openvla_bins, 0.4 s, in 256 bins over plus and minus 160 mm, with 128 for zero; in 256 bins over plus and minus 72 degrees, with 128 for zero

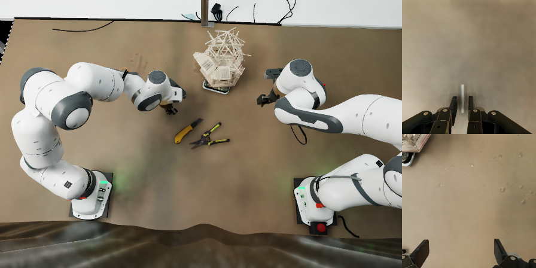R 322 -135 1187, 0 23 97, 100 -9 2, 90. L -170 -120 1371, 1 33 94, 72 65 -24, 20. Camera 1273, -1 -32 -95

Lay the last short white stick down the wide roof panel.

128 128 128 128 128 128 255 127 128 129 128 128 129 1
